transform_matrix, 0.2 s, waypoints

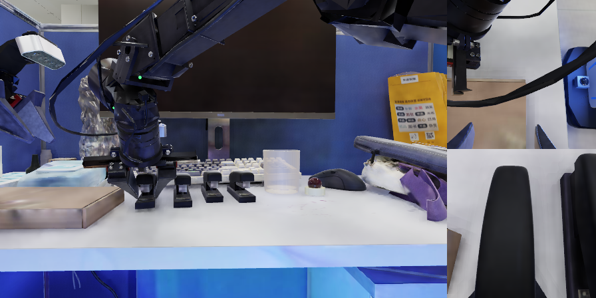R 467 129 23, 61 9 -79, 19 -98 3, 31. L 355 244 118, 1 -70 -71, -100 -4 2, 46. Camera -32 -5 117, 100 1 -4, 1 -100 0
right matrix: 0.769 0.189 0.610 0.467 0.168 -0.982 0.091 0.129 0.616 0.033 -0.787 0.023; gripper: 0.031
left matrix: 0.041 -0.999 0.012 0.355 -0.710 -0.037 -0.703 0.244 0.703 0.020 -0.711 0.118; gripper: 0.046

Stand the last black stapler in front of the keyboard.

right matrix: 0.751 0.179 0.635 0.473 0.150 -0.984 0.100 0.131 0.643 0.020 -0.766 0.023; gripper: 0.000
left matrix: 0.039 -0.999 0.012 0.355 -0.711 -0.037 -0.702 0.244 0.702 0.019 -0.712 0.118
